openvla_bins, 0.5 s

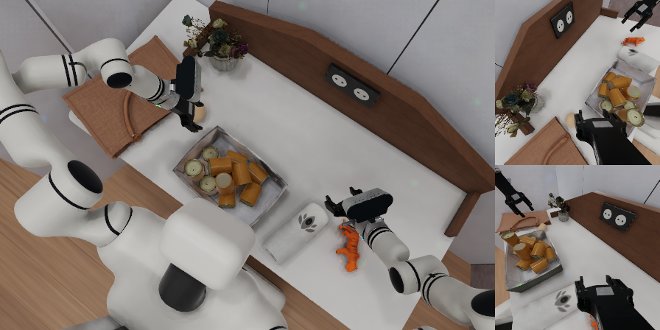R 246 82 979, -17 -37 91, 94 -33 4, 62. L -134 -134 1016, 37 17 91, -2 98 -17, 61. Camera 1118, -1 -27 -96

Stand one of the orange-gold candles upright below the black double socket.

85 140 114 104 125 89 255 124 162 128 119 118 171 253
